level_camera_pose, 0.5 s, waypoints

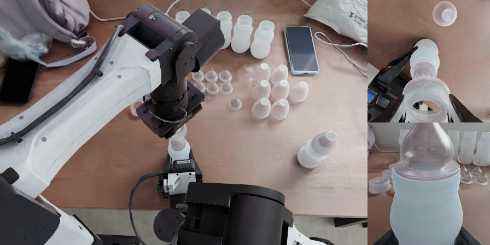R -35 655 220, -7 8 99, 100 -2 7, 45. L -40 526 237, 0 100 -1, 72 1 69, 38. Camera 704, -4 91 42, 100 4 0
R491664305493508599600498507045 L490631309500600499572501569038

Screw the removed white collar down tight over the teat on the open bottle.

R491664305493508599600498508037 L490640308499600499572502569030
